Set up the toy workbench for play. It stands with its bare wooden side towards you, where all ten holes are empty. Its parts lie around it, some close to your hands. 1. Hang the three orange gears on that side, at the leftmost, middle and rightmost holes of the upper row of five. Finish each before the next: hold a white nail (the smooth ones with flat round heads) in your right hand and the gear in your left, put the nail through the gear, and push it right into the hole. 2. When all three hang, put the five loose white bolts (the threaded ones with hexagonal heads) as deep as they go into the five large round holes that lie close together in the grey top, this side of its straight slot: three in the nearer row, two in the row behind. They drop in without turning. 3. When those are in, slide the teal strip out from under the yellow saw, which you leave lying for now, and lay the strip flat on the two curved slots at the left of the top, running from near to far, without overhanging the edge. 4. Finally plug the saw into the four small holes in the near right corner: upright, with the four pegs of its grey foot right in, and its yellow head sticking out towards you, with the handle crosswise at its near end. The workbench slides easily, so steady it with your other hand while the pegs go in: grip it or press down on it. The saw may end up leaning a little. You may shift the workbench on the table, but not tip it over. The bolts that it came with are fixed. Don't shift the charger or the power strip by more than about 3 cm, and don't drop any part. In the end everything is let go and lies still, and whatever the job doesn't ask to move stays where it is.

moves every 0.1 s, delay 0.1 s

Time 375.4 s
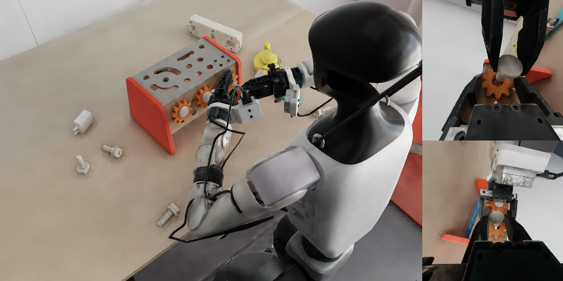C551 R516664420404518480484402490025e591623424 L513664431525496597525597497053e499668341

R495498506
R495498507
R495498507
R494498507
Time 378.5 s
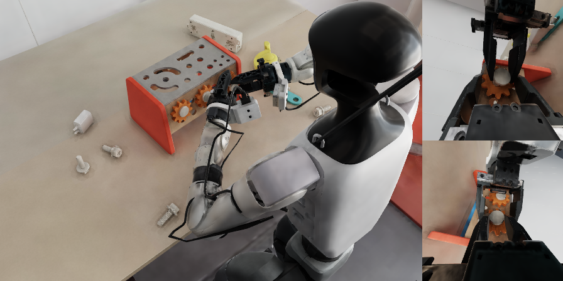C551 R511665426404517479485402489025e585626425 L513665431525497597525597497053e499668341

R500503501
R501502501
R501502501
R501503500
R501503500
R501502500
R501502500
R501503500
R501502500
R501502500 L500500500500500500514
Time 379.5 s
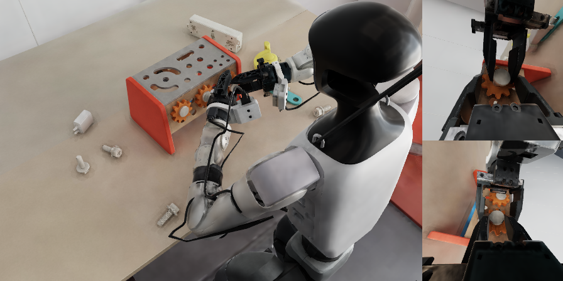C551 R511665426404517479485402490025e585626425 L513665431525496597525597497053e499668341

R501503500 L500500500500500500511
R500502501499500498490 L500501500500500500516
R498501503497500497490 L500501499500500500508
R497501504497501496490 L498502493499500500505
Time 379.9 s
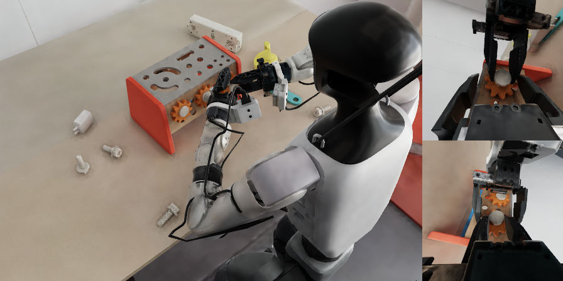C551 R510665426404517479484402491025e584626425 L513664432526496597525597498070e498668341

R497501504497501496490 L497503488
R498501503498501497490 L496502487
R498501503498500497490 L495501489
R499501502 L495501491
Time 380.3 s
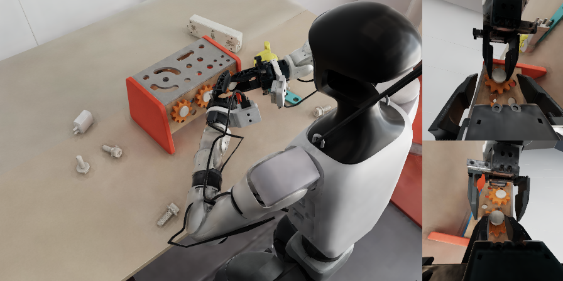C551 R510665427404519479481402495025e583626425 L513664428526496596525597497071e498668338

R499501502 L495502491
R499501502499500498490 L495501491
R499501502 L495502491
R498500503498501497490 L496501494
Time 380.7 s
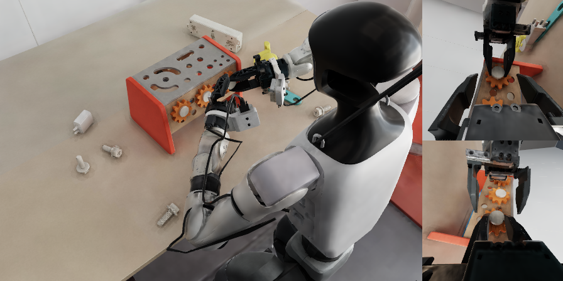C551 R509665428404520479480402496025e583626425 L512665425526496596525597497071e498667335

R497500504497501496490 L497501497
R498500503498500497490 L497501499
R499500502 L497503499
L497503499
